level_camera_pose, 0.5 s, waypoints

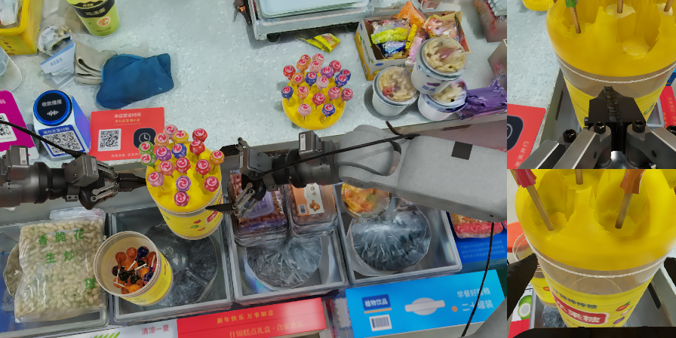R -87 845 311, -90 44 2, 3 1 100, 100. L -204 836 307, 81 55 21, 25 -1 -97, 0. Camera 925, 0 93 37, 100 0 0
R478711328410544502503501600100 L449709327581555521525499403000

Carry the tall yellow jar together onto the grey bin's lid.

R476725328410543503504500600100 L448723327582554519523501403000
